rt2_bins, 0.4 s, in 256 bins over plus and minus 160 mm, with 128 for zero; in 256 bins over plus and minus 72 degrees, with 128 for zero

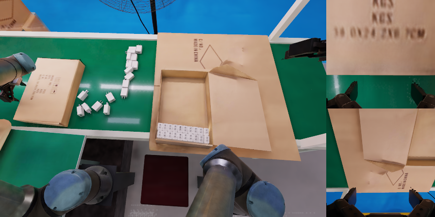R 377 -356 427, 48 2 -87, -1 100 2, 88. L 412 784 44, 0 18 -98, -100 -1 0, 88. Camera 70 -6 778, 37 4 -93, 6 -100 -2

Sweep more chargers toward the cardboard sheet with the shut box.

0 128 128 128 128 128 128 0 128 99 128 128 128 128 0
